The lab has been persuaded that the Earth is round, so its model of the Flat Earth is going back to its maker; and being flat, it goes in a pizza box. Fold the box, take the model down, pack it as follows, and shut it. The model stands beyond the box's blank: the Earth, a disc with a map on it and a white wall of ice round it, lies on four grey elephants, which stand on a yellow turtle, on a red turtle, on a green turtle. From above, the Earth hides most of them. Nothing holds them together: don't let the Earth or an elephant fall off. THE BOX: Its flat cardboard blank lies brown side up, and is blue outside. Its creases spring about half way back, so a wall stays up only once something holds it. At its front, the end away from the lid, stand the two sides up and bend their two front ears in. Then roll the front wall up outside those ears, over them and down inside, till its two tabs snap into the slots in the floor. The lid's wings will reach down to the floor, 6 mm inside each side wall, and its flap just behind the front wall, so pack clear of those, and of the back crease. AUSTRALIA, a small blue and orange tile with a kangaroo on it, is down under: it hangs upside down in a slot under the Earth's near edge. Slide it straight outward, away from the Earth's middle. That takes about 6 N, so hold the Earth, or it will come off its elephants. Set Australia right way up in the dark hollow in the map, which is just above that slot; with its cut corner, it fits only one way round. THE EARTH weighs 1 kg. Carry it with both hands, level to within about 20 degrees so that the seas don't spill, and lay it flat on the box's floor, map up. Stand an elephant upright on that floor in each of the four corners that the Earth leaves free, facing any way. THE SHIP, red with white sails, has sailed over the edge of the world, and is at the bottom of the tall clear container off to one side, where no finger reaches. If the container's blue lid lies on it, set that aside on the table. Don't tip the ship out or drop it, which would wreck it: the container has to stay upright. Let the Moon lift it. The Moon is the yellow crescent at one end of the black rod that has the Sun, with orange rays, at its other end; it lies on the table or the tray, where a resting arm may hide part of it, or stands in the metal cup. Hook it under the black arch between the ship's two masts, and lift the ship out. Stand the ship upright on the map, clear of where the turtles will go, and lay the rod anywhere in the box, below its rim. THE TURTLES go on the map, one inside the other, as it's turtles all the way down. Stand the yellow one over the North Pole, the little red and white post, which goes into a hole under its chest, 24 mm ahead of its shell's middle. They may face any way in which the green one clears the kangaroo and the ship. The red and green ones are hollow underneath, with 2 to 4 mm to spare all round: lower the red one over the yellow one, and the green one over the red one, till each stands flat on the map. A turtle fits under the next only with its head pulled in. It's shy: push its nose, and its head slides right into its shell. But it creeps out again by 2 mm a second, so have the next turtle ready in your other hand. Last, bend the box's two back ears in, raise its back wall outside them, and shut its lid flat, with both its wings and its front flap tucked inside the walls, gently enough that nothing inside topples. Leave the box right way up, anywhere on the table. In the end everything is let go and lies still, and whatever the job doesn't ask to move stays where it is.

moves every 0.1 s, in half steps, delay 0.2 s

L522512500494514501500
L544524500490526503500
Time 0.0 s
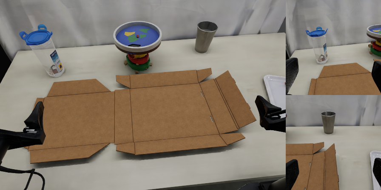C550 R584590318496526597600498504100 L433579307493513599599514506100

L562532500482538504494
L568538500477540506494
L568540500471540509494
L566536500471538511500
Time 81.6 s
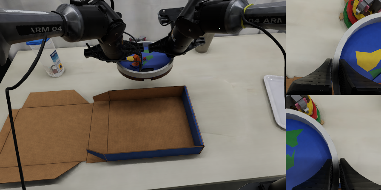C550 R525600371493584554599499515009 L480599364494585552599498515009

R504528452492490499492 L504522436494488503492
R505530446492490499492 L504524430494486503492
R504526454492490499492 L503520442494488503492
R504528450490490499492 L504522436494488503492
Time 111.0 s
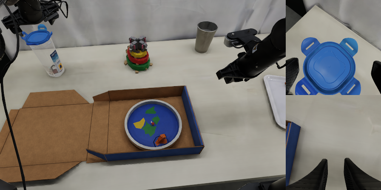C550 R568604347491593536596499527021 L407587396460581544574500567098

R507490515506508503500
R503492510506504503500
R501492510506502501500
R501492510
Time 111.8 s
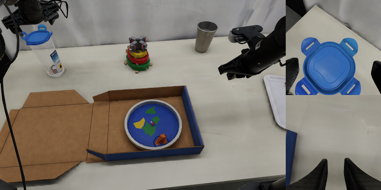C550 R570603349492592539598500521021 L407587396460581544574500567098

hold
hold
hold
L492518499
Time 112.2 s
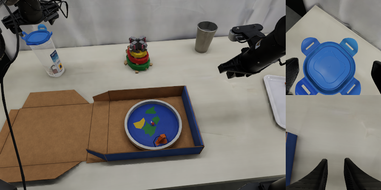C550 R570602350492591540598500521021 L407587396460581544574500567098

L484534499
L486540499
L492538501
L498534504
L501534506
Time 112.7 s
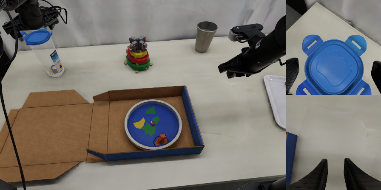C550 R570602350492591540598500521021 L405593395460581543574501567098

L502524504
L502512504
L502502502
hold
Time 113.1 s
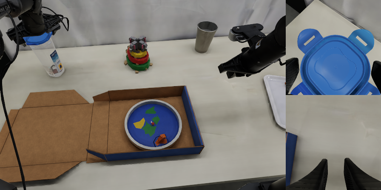C550 R570602350492591540598500521021 L405597395460581543574501567098

hold
hold
L502500502500502500495
L502500502500502500495
L502500500500502500490
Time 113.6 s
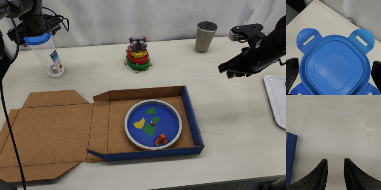C550 R570602350492591540598500521021 L405598395460581543574501567098

L502500500500500500490
L502502500500500500490
L500506498498500500490
L500506498498500498490
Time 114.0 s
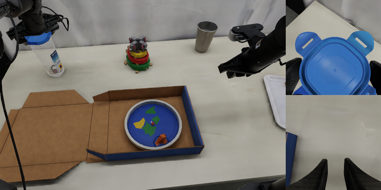C550 R570602350492591540598500521021 L405597396460580544575501567089

L500506498498500498490
L502506498498500500495
L502506498498500498495
L500484498498500498495
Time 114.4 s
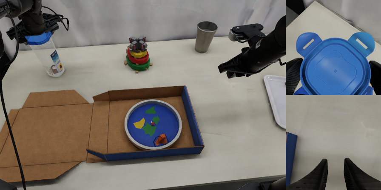C550 R570602350492591540598500521021 L405597396460580544575501567087

L502462496498500500505
L516454495498502500500
L530448499502506500500
L552460499504510500500
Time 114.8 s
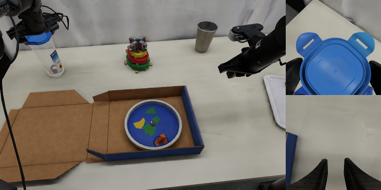C550 R570602350492591540598500521021 L405596395461582542574501567087

L574470501506514501500
L578480499506516501500
L574488499506514503500
L566488502508514503500
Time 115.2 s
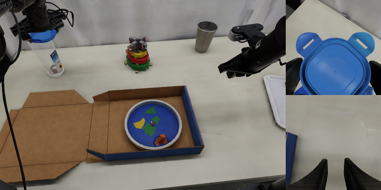C550 R570602350492591540598500521021 L413594394463583543578502563087

L562486504510512503500
L566492504510514503500
L570500504510514501500
L562522504508512501500
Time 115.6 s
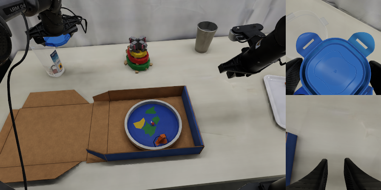C550 R570602350492591540598500521021 L425597393467583545582502557087

L552542503506510501500
L540552506508508501500
L533558509508508503500
L533562511508508503500
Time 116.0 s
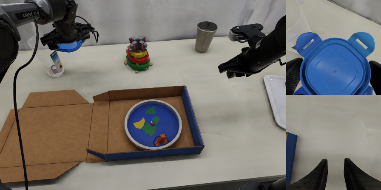C550 R570602350492591540598500521021 L433604392469583547585502552087

L533564509506508501500
L535564509506508501500
L533560509506508501500
L525536510506506501500
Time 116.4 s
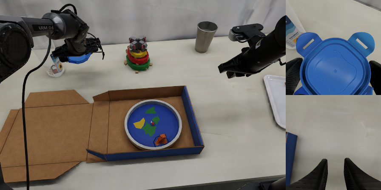C550 R570602350492591540598500521021 L438618391471582549587502550087

L523528510506506501500
L519522512506506501500
L519522510506506501500
L515520507506504501500
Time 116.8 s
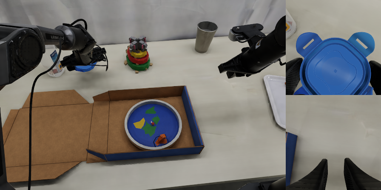C550 R570602350492591540598500521021 L441626391471582549588502548087

L513514507506504501500
L509510509506504501500
L509506509
L507506509
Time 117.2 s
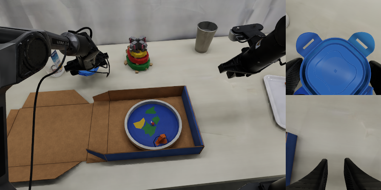C550 R570602350492591540598500521021 L442631391472582550588501547087

L507506509
L507506509
L507500509
L507494509
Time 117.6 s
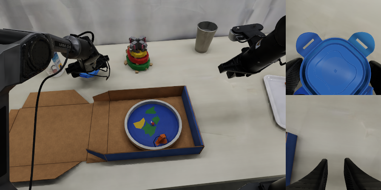C550 R570602350492591540598500521021 L442634391472581551588501547087

L507490507
L507488507
L507488507
L507488509
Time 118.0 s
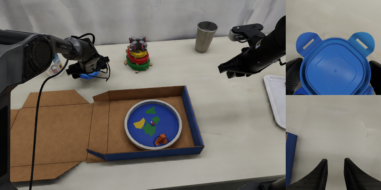C550 R570602350492591540598500521021 L442635391472581551588501547087

L507488507
L505488507
L504490504
L502492504
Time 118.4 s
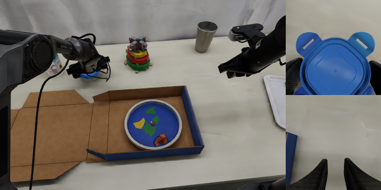C550 R570602350492591540598500521021 L443635392472581551589501546087

L502492504
L500492504
L500494502
L500496502
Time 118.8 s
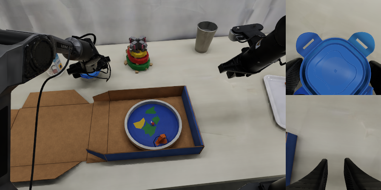C550 R570602350492591540598500521021 L443635392472581552589501546087

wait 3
L500506502
L500514502
L500520502
L500526500
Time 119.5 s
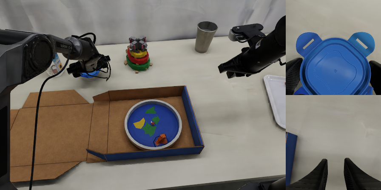C550 R570602350492591540598500521021 L443634392472580553589501546087

L498528498
L496528496
L494528495
L494528495
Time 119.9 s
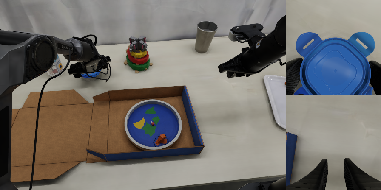C550 R570602350492591540598500521021 L444635393473580553589500546087

L495524493
L493522493
L493518493
L493518493
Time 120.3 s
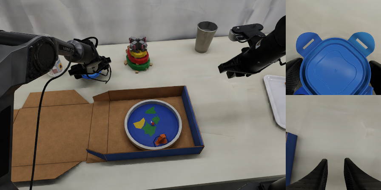C550 R570602350492591540598500521021 L444637393473580554589499545087

L495518493496498502514
L495516493496498502513
L495514493496498502509
L494508495
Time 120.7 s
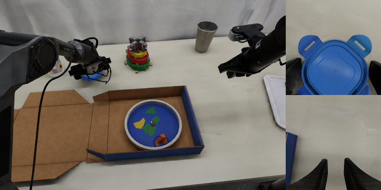C550 R570602350492591540598500521021 L444638393473580554589500545094

L498504498
hold
hold
hold
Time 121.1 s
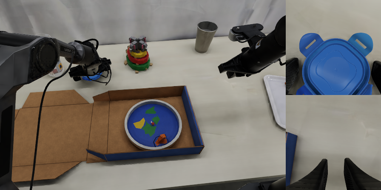C550 R570602350492591540598500521021 L444639393473580553589500545098

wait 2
L498474498
L498448498
L494424499
L490406501
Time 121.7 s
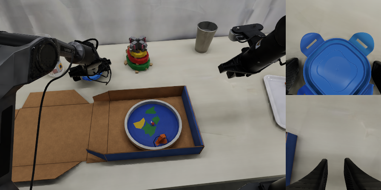C550 R570602350492591540598500521021 L443638392472581552589501546098

L482404502504500500500
L474406500504500502500
L468408499504500502495
L468408499506500503495
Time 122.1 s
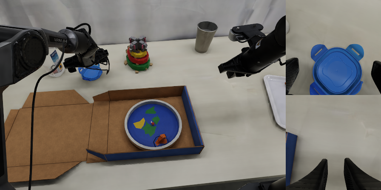C550 R570602350492591540598500521021 L442626392472581552589501546098

L468408499506500503493
L468408499506500503500
L468408499506502503495
L468406499506502501500
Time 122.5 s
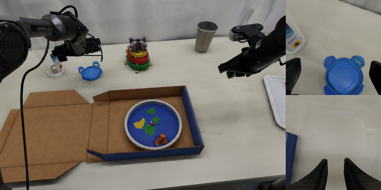C550 R570602350492591540598500521021 L436611392470579553589503546091

L462412497502502500494
L456418496498504500495
L448436495492506501492
L442454495488508501494
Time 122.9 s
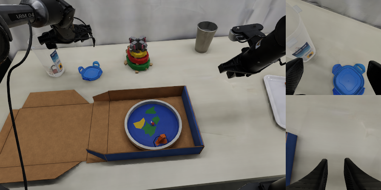C550 R570602350492591540598500521021 L431599392470579554589503545085

L436468494482514498490
L432476494480516494493
L452488496486514495500
L458498494486514495493
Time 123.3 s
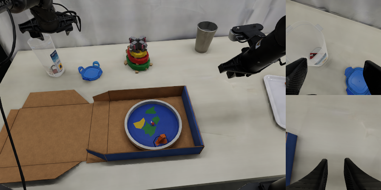C550 R570602350492591540598500521021 L422592392473583549591505541074

L462502497488514495495
L464500499490516495500
L474498500494510495500
L478502500496510496495
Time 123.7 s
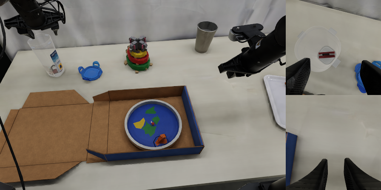C550 R570602350492591540598500521021 L414591391480588544594505533067

L482504500496510496495
L482506500496510496494
L480506500496508496500
L482504500496508496500
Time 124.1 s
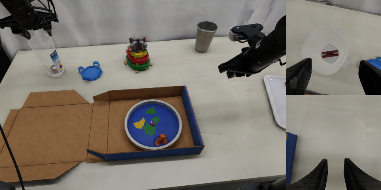C550 R570602350492591540598500521021 L411591390485590542596504527063

L482504500496508496500
L482502500496508496500
L488502501
L494500501
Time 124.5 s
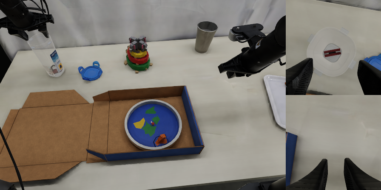C550 R570602350492591540598500521021 L408593390489591539597502523060

hold
L498498504
L498498504
hold
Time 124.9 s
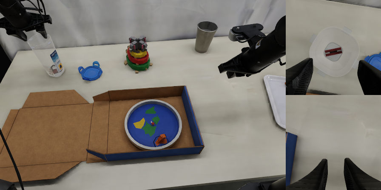C550 R570602350492591540598500521021 L407593390490592538598501521060

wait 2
R524506502496504500500
R548514502492510497500
R562520502490512497500
R564526502488512497500
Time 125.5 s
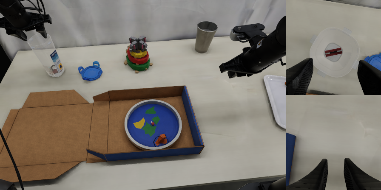C550 R572602351493591540598499519021 L406593390491592539598501521060

R566528502486512497500
R566528502486514497500
R570526502486514499500
R574526503486514499500
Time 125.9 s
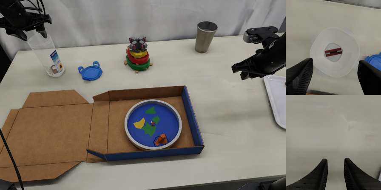C550 R584606351498593536599498511021 L406593390491592539598501521060

R576526505486512501500
R576526505486512501500
R568524504488512501505
R562522504490510503505
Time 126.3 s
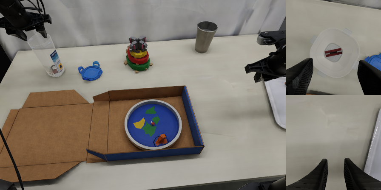C550 R598610351503596530600497502021 L406593390491592539598501521060

R564524504490510503500
R568526504490510503500
R572526502490510503500
R574526503492510503500
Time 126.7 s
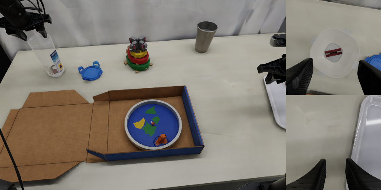C550 R608613352504597525600497496026 L406593390491592539598501521060

R574526503491510505500
R574526505491508505500
R574526505493508505500
R572526504494506503500
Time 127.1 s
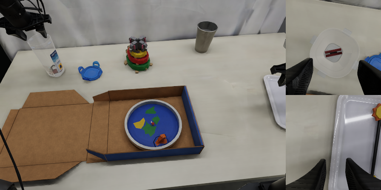C550 R621617352505598521599497489026 L406593390491592539598501521060

R548520502496504504500
R542518502496502504505
R538516501498502504505
R540516504
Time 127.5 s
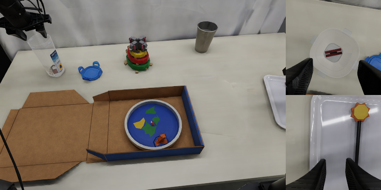C550 R632620353505598519599498486027 L406593390491592539598501521060

R530514503
R524512502498502504500
R520510502
R518510502
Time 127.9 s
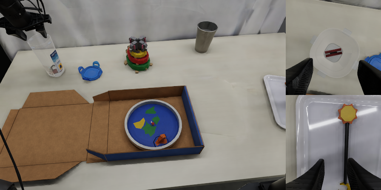C550 R639622353505598519599498484030 L406593390491592539598501521060

R516510501
R514510501
R514510501
R512508501
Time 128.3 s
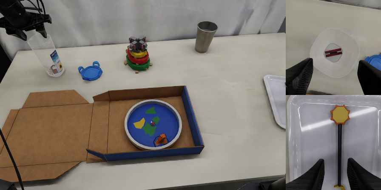C550 R642623353505598518599498484030 L406593390491592539598501521060

R508506503
R502506502
R498506502
R498506500
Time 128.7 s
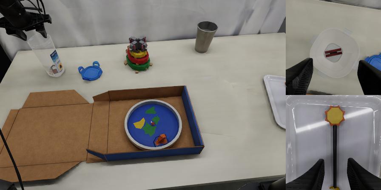C550 R644623353505598518599498484030 L406593390491592539598501521060

R498506500
R496506502
R498504502
hold
